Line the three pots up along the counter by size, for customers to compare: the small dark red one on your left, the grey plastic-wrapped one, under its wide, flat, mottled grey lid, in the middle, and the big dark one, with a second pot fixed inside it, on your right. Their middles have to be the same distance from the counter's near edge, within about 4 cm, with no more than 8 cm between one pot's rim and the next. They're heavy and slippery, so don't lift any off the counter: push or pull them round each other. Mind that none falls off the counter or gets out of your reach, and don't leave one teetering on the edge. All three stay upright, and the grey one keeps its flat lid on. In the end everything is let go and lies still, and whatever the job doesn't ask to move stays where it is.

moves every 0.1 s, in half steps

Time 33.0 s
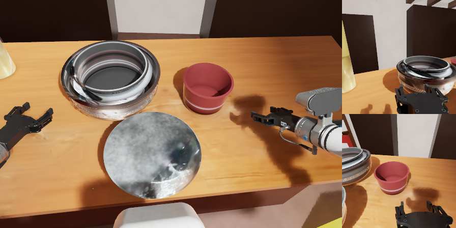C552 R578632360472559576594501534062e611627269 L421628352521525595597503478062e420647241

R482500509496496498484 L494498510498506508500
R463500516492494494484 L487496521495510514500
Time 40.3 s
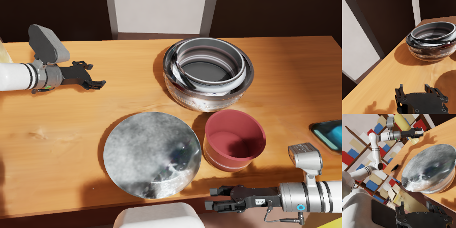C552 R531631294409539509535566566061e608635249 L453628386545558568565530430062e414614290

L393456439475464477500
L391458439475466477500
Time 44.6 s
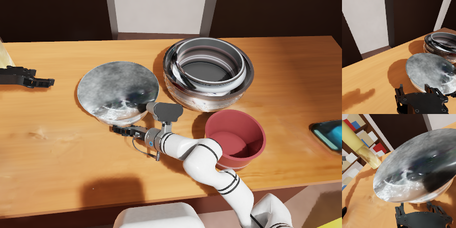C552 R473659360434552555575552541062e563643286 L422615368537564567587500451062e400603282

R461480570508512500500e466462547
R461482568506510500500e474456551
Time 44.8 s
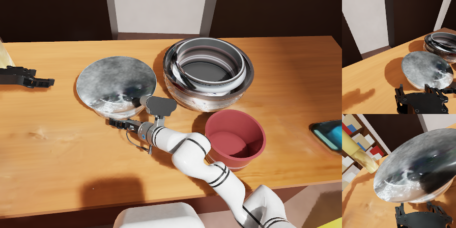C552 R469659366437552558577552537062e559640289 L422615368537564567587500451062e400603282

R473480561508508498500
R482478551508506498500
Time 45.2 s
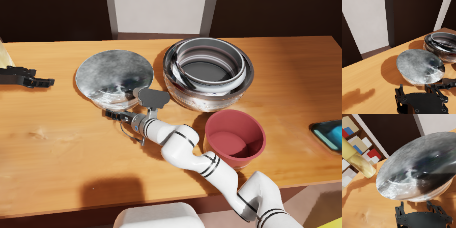C552 R465656372440551562579550535062e557635295 L422615368537564567587500451062e400603282

R512474446
R521472443
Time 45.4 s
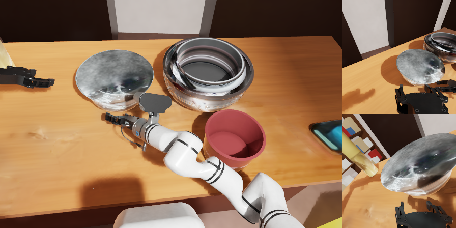C552 R467654367441550563579549536062e560635295 L422615368537564567587500451062e400603282

R537458444500494494460e545478520
R556454446499488488460e564454539
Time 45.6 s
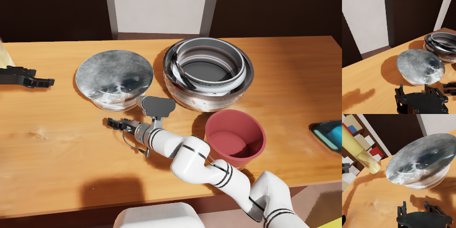C552 R470650360440553560579548537041e564633296 L422615368537564567587500451062e400603282

R597454472503476472460
R615464481504464464476
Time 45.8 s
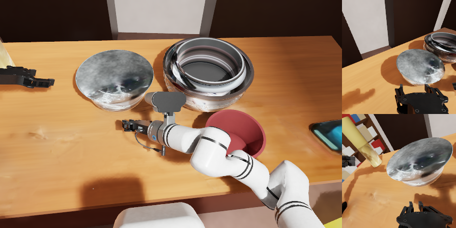C552 R480646356439559553579539547014e574626301 L422615368537564567587500451062e400603282

R618468491506460462488
R611472491506458464500
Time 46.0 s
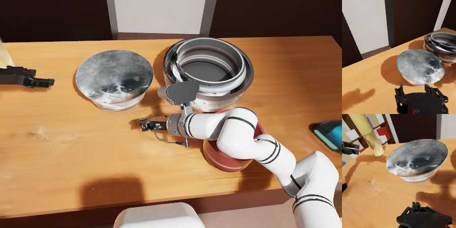C552 R491643354439566545574527561004e584617303 L422615368537564567587500451062e400603282

R605476491505456470500
R601474490505454474500
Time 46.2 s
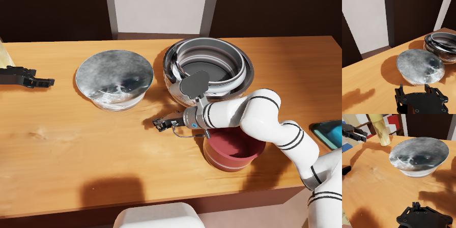C552 R501641352439571535564517575004e591610303 L422615368537564567587500451062e400603282

R599478490505454476500
R595476488507452480500
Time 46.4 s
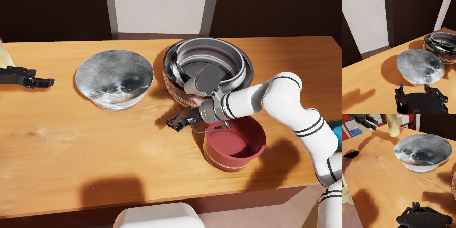C552 R508639351440575528554512583004e595605302 L422615368537564567587500451062e400603282

R595476486507452484500
R597476486507450486500
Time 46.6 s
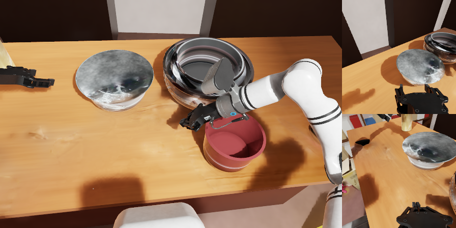C552 R520636349440578517532504595004e599600301 L422615368537564567587500451062e400603282

R603474484506448490500
R605470483506450494500
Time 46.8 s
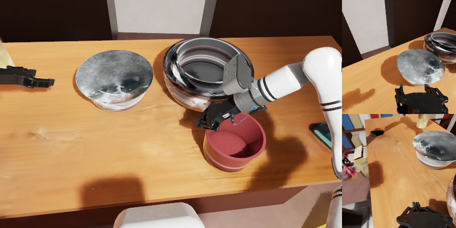C552 R531634347440580507512500599004e600596301 L422615368537564567587500451062e400603282

R601472484504458498500
R595474484504462500500
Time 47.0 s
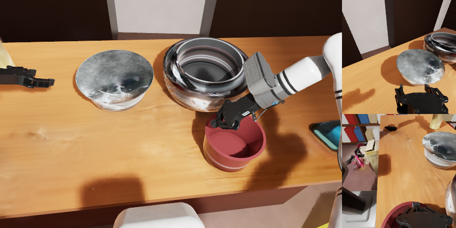C552 R541632345440580499495498600004e599591301 L422615368537564567587500451062e400603282

R575478487502474500500
R556482492500486500500
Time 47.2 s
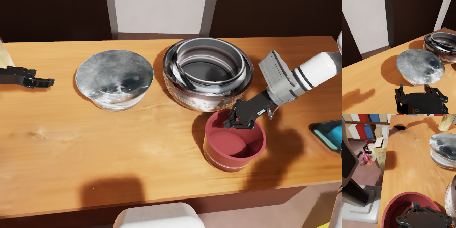C552 R548630344440580494487497599004e599587302 L422615368537564567587500451062e400603282

R528490497
R508496500
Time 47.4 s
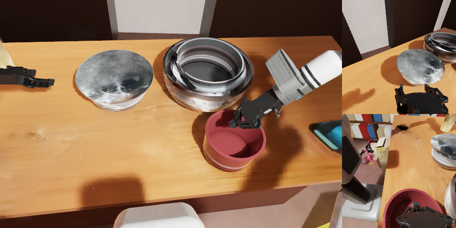C552 R550629344440580494485497599004e598585302 L422615368537564567587500451062e400603282

hold
hold
R498522500
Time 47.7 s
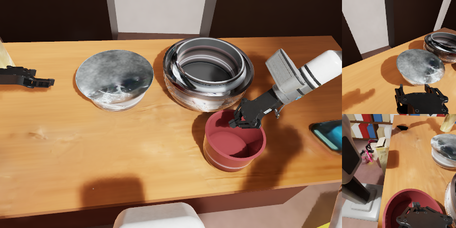C552 R550630344440580494485497599004e598586302 L422615368537564567587500451062e400603282

R496544498498500500500
R492568498496498502500
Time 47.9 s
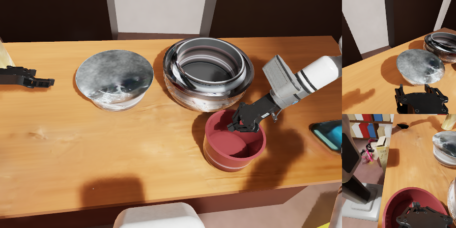C552 R550635343440580493484498599004e599589302 L422615368537564567587500451062e400603282

R488580499494498502500
R478578497
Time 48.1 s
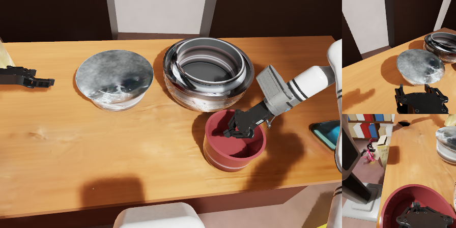C552 R549642343440580491484500599004e599594302 L422615368537564567587500451062e400603282

R470566497
R460540494
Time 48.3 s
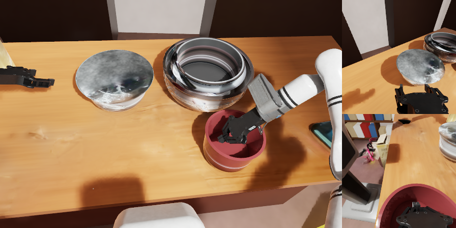C552 R546648342440580490484500599004e599599301 L422615368537564567587500451062e400603282

R454518492
R456504494e502508496
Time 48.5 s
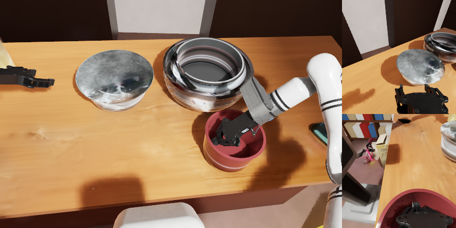C552 R542649342440580490484501599004e599601301 L422615368537564567587500451062e400603282

R464502496e502504498
R458498496
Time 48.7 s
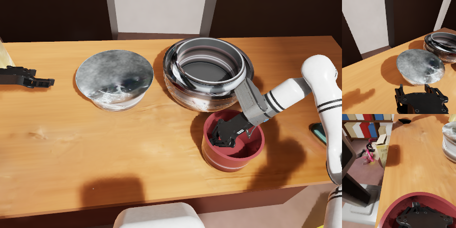C552 R538650341441580490484501599004e599601301 L422615368537564567587500451062e400603282

R442496493
R420496491500500502500
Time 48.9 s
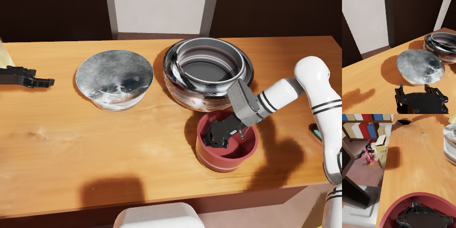C552 R532649340441580490485501599004e597602301 L422615368537564567587500451062e400603282

R408496490
R400494488502500504500
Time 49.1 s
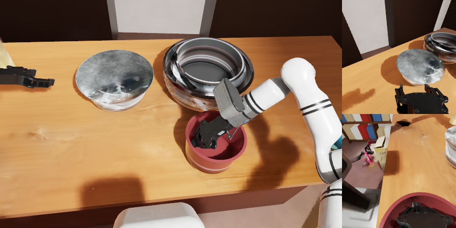C552 R524649339440580490486502599004e594603303 L422615368537564567587500451062e400603282

R400492488
R400494488500500502500
